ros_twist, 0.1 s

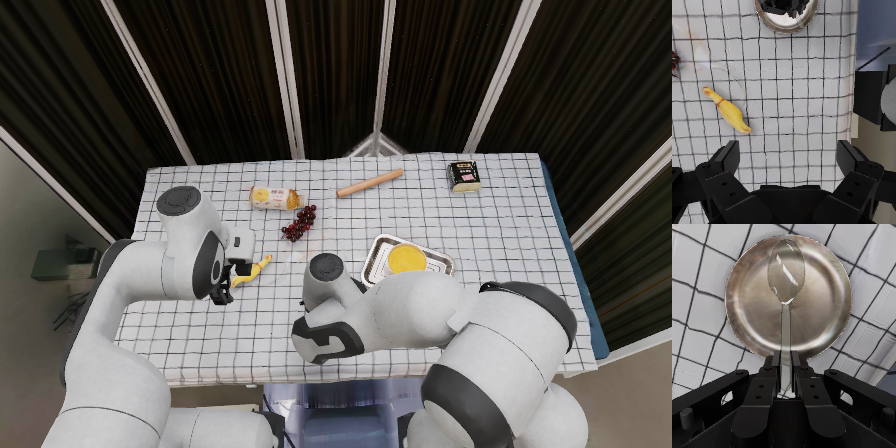R 295 64 75, -5 12 -99, -90 -43 -1, 8. L 323 246 287, -4 -1 -100, -100 1 4, 85. Camera 3 -6 1152, 47 2 -88, 0 -100 -2

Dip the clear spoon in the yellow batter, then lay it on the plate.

right_twist: {linear: {x: -0.004, y: 0.003, z: -0.030}, angular: {x: 0.00, y: 0.00, z: 0.00}}
right_gripper: {position: 0.000}
left_twist: {linear: {x: 0.000, y: 0.000, z: 0.000}, angular: {x: 0.00, y: 0.00, z: 0.00}}
left_gripper: {position: 0.085}
